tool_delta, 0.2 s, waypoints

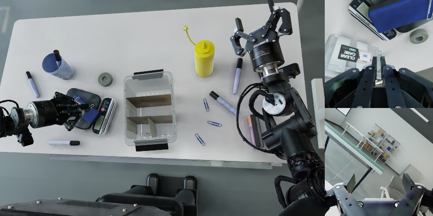R 148 585 416, -15 -6 99, 78 -62 8, 87. L -369 708 198, 51 80 30, -52 1 85, 9. Camera 851, -16 95 25, 99 16 0

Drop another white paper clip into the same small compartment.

L477473500501491502491
